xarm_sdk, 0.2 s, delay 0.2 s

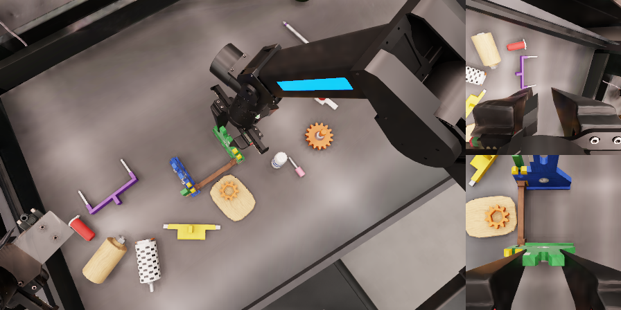R 447 -62 117, 0 41 -91, 100 -1 -1, 40. L 444 311 312, 46 6 -89, 88 10 46, 26. Camera 298 22 767, 16 -11 -98, -58 -81 -1
right.set_servo_cartesian([447.2, -62.5, 117.5, -179.4, -24.3, 89.0])
right.set_gripper_position(406)
left.set_servo_cartesian([443.9, 311.4, 311.9, 152.3, -0.4, 96.6])
left.set_gripper_position(268)

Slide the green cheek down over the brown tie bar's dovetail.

right.set_servo_cartesian([448.2, -62.1, 109.5, -179.9, -23.9, 89.4])
right.set_gripper_position(0)
left.set_gripper_position(271)
